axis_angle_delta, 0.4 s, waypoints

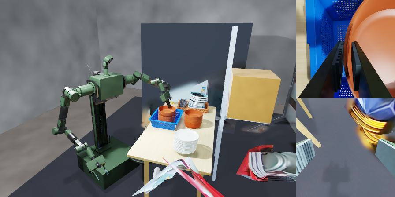R 486 -400 -236, 73 1 -68, -2 -100 -3, 86. L 539 408 140, 39 12 -91, 34 -94 2, 11. Base. Head 36 34. Camera 1601 -1079 888, -63 69 -34, 74 67 0

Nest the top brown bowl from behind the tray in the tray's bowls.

right position: 0.0 0.0 0.0; rotation: 0.81 -0.26 -0.53 0.1
left position: 0.1 0.1 -0.5; rotation: 0.30 -0.93 0.21 0.2; gripper: 0.0
